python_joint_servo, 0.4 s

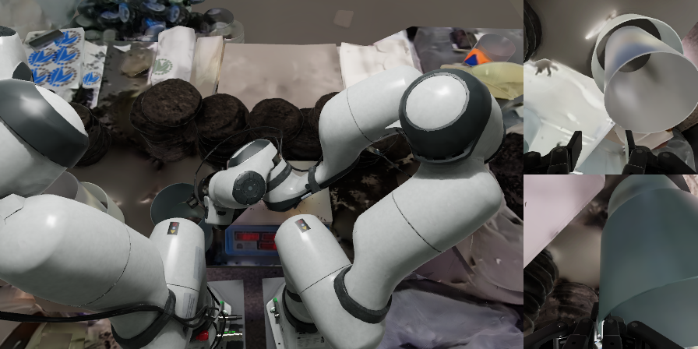R joints 113 -43 -98 -160 -136 155 -89, 327 137 255, 41 42 -81, -70 71 2, 7. L joints 82 16 -44 -117 41 123 77, 396 582 370, -21 31 -93, -88 -47 4, 49. Camera -109 -3 1092, 50 -5 -87, -6 -100 3
right.servo_j([1.975, -0.745, -1.714, -2.785, -2.375, 2.701, -1.562])
right.gripper.move(0.007)
left.servo_j([1.429, 0.275, -0.771, -2.035, 0.713, 2.144, 1.343])
left.gripper.move(0.049)

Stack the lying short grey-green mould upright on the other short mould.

right.servo_j([1.996, -0.797, -1.732, -2.767, -2.374, 2.691, -1.571])
right.gripper.move(0.000)
left.gripper.move(0.050)
